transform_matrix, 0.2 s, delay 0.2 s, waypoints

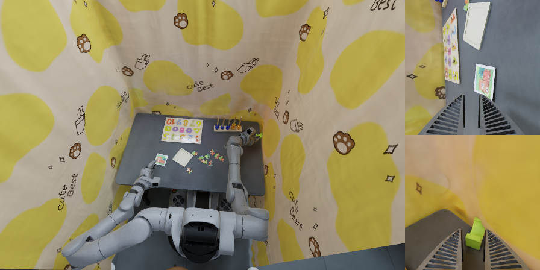R 729 -363 58, 59 -61 -53, -72 -69 0, 37. L 424 342 75, 86 -9 -50, -49 5 -87, 24. Camera -159 3 1384, 54 2 -84, 8 -100 2
right matrix: 0.366 -0.721 0.589 0.729 -0.379 -0.693 -0.613 -0.363 0.850 0.001 -0.527 0.058; gripper: 0.037
left matrix: -0.104 -0.494 0.863 0.424 -0.995 0.054 -0.089 0.342 -0.002 -0.868 -0.497 0.075; gripper: 0.024

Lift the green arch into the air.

right matrix: 0.368 -0.720 0.588 0.730 -0.380 -0.694 -0.612 -0.364 0.849 0.002 -0.529 0.051; gripper: 0.038
left matrix: -0.108 -0.498 0.861 0.423 -0.994 0.055 -0.093 0.342 -0.001 -0.866 -0.501 0.075
